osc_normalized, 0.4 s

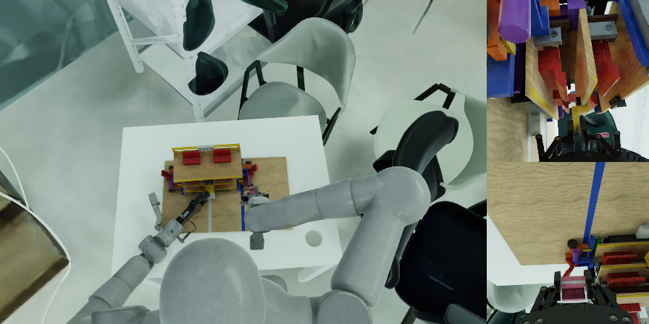R 393 -93 128, 49 0 -87, 1 100 0, 29. L 428 73 65, 69 -72 4, -5 0 100, 7. Camera 18 -35 1278, 40 -2 -92, -7 -100 -1

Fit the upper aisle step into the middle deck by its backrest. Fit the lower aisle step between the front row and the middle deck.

[0.000, 0.000, 0.000, 0.000, 0.000, 0.000, 1.00, -0.002, -0.001, 0.069, -0.002, 0.007, 0.010, 1.00]
